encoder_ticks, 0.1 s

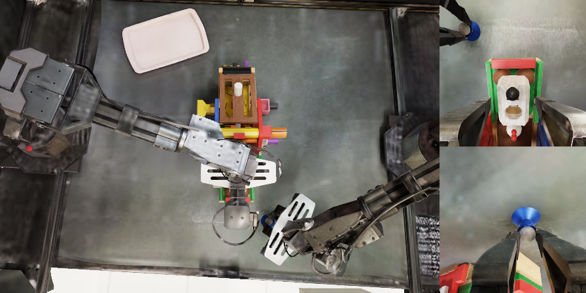R joints 34 20 17 -18 48 -105, -189 -88 33, 12 22 -97, -86 51 1, 14. L joints -12 29 -10 1 70 72, -96 -7 77, 0 -2 -100, -5 100 -2, 57. Camera -225 26 863, 25 2 -97, 5 -100 0
2432,2273,2238,1840,2595,856,14,1915,2373,1939,2058,2841,2868,57

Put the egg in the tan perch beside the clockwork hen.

2432,2274,2236,1841,2593,853,10,1918,2371,1938,2057,2844,2867,58
